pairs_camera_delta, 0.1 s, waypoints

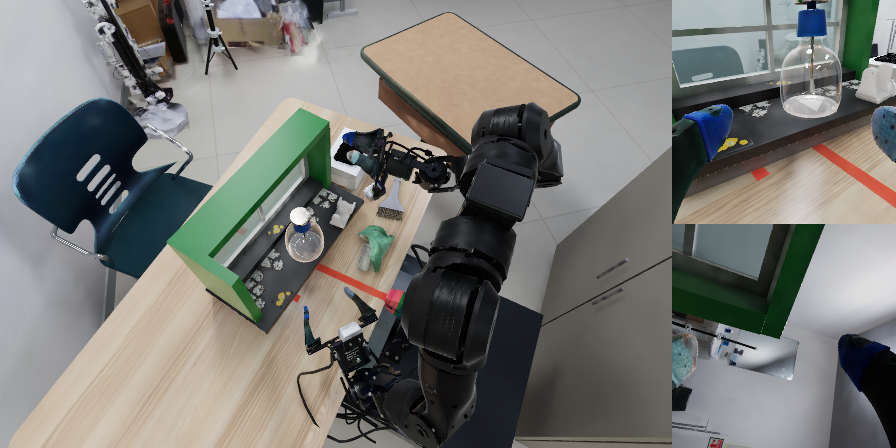R 25 -174 828, -92 -35 18, -13 -18 -97, 91. L -21 164 801, -44 -85 28, 89 -37 27, 91. Camera 902, 0 -50 -87

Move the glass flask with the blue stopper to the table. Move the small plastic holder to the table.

R: position x=+0 y=+4 z=+2 rotation rx=-2.6 ry=+0.1 rz=+0.8 | L: position x=+0 y=-4 z=+0 rotation rx=-0.9 ry=+0.7 rz=+0.1
